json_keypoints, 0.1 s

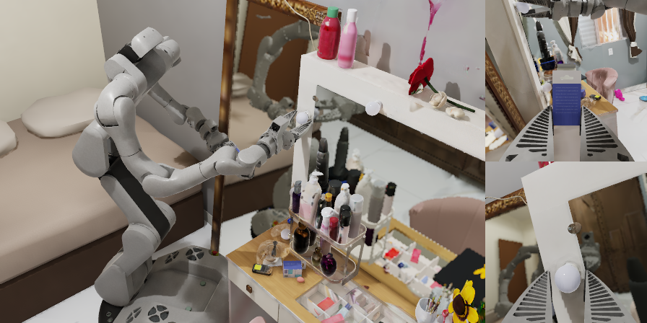R 546 157 645, 31 95 6, 93 -28 -25, 61. L 250 241 337, 82 -55 -19, -58 -79 -21, 51. Camera 904 -1463 1579, -28 78 -56, 94 34 0
{"right": {"points": [509.3, 43.2, 637.7, 508.7, 168.6, 654.9, 583.7, 145.6, 634.8]}, "left": {"points": [151.8, 306.4, 359.5, 229.0, 212.6, 329.6, 270.2, 268.7, 344.6]}}

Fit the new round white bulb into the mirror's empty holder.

{"right": {"points": [503.1, 31.3, 639.8, 501.7, 156.9, 657.3, 578.0, 133.6, 637.2]}, "left": {"points": [151.9, 306.6, 359.6, 229.7, 213.5, 329.9, 269.7, 268.0, 344.5]}}
